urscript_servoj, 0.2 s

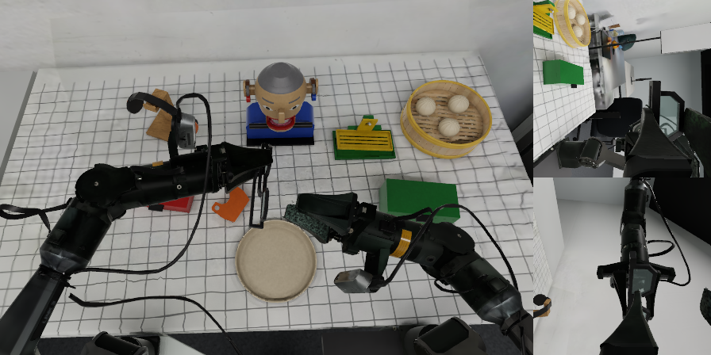R joints 25 58 -38 -63 -58 -34, 176 -35 396, 25 94 23, -14 -20 97, 58. L joints -20 72 -67 -79 54 5, 257 17 393, 26 -95 -18, -12 -21 97, 31. Camera 4 3 857, 44 1 -90, -3 -100 -3
servoj([0.4394, 1.0209, -0.6559, -1.0963, -1.0076, -0.5946]) # right
rq_move(108) # right
servoj([-0.3564, 1.2624, -1.1733, -1.3829, 0.9396, 0.0904]) # left
rq_move(175) # left

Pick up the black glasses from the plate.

rq_move(107) # right
servoj([-0.3656, 1.2352, -1.1995, -1.3676, 0.8859, 0.0353]) # left
rq_move(192) # left
